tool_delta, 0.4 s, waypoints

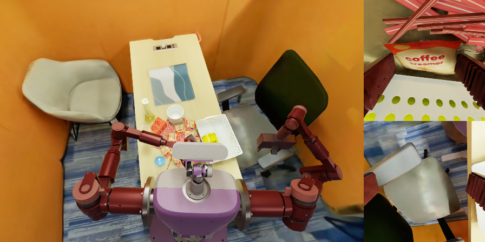R 470 1059 389, 2 100 -2, -100 3 5, 92. L 122 1210 431, 30 94 17, -49 0 87, 62. Camera 1225, 0 88 47, 100 0 0

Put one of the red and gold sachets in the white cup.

R500500500500500500500 L502502486500500500485
